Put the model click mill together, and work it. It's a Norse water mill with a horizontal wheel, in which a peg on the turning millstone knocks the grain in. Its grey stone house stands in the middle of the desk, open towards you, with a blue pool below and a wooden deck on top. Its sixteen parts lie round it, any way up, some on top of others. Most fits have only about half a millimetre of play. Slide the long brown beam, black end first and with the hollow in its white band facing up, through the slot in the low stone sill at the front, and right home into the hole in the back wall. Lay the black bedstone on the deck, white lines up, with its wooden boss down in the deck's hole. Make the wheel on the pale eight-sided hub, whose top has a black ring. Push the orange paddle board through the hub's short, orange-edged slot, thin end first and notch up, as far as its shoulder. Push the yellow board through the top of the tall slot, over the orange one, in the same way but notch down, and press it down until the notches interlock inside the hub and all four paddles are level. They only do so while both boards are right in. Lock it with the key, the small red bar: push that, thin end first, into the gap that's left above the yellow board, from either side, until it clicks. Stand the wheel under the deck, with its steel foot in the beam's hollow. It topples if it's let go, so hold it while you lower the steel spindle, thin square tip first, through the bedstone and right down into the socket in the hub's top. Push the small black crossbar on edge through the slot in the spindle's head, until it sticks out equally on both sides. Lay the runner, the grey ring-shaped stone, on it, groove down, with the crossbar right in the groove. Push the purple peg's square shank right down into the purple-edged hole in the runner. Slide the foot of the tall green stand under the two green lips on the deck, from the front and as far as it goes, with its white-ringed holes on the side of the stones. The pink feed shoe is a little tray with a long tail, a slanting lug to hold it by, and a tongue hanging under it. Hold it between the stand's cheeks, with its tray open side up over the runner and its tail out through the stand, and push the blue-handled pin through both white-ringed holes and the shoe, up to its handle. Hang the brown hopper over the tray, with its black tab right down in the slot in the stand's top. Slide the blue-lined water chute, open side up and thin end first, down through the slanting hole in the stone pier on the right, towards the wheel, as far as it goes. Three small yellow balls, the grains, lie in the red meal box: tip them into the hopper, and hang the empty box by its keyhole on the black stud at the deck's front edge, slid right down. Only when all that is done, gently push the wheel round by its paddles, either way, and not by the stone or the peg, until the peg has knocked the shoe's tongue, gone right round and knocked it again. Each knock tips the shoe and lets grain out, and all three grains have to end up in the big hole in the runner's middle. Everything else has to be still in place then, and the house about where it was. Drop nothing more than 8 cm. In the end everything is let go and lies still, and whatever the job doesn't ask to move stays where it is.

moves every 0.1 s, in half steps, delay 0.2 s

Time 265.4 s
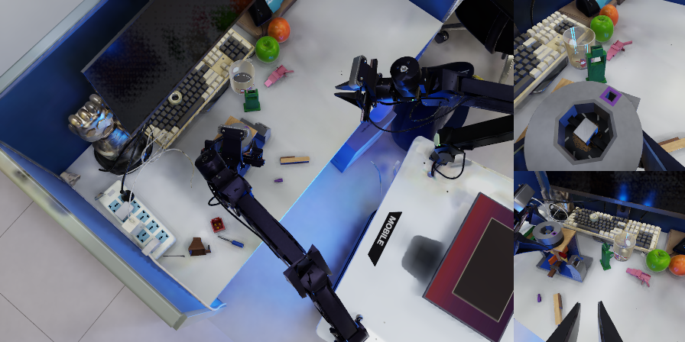C574 R544764378413547518521502598015 L483796357516553583599497483085

L496462486510502504500
L493454466509502502500
L489450458507502504500
L491458454
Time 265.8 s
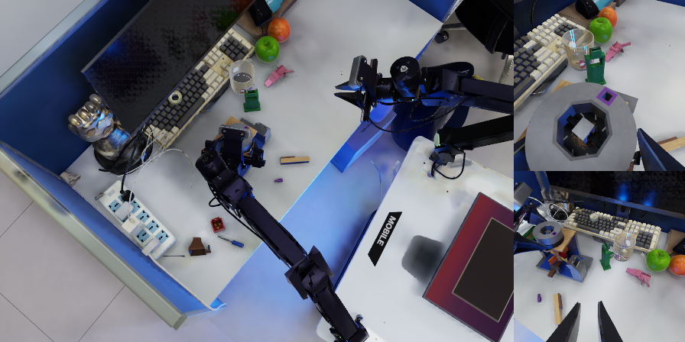C574 R544764378413547518521502598015 L483794356516552584598498483085

L521462459496510507491
L546460464488520513491
L560466476483526519484
L557476482478526524488
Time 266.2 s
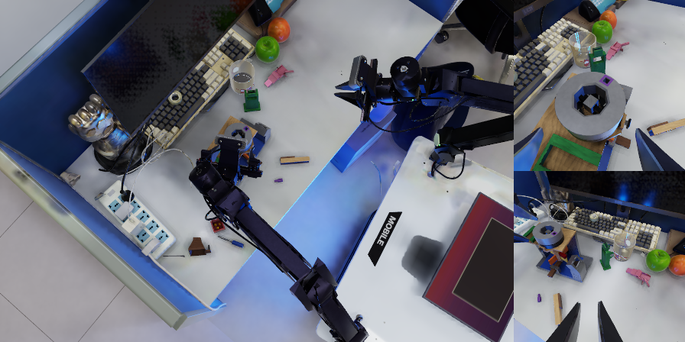C574 R544764378413547518521502598015 L482787347516554583598501481080

L553492486477526525483
L550500486477526525488
L545514487476524524483
L539526487476524524488
